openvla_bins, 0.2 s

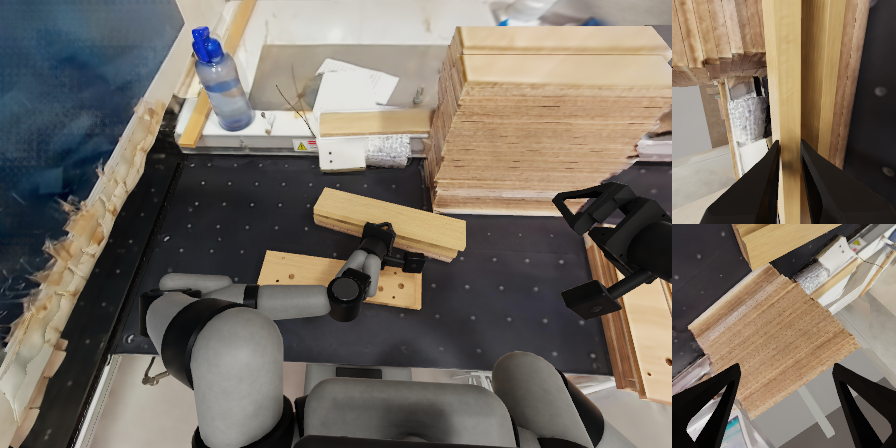R 342 -10 425, -13 -37 92, -80 -51 -31, 89. L 121 12 733, 42 -45 79, -12 83 54, 20. Camera 738, -2 -49 -87

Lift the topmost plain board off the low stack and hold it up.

136 132 135 128 105 130 253 128 127 126 129 129 128 0
